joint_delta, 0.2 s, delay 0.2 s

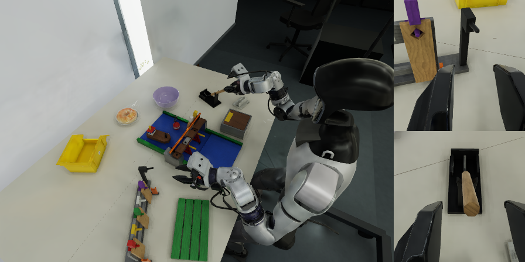R joints -39 -31 -23 -18 91 80 -78, 359 -261 152, 79 -30 -53, -34 -94 1, 42. L joints -19 22 10 -44 -60 65 55, 337 203 144, 93 21 -29, 23 -97 1, 26. Camera 143 435 701, 31 -56 -77, -88 -48 0

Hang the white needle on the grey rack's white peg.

R500500500500500500500499 L457433353524586467539502
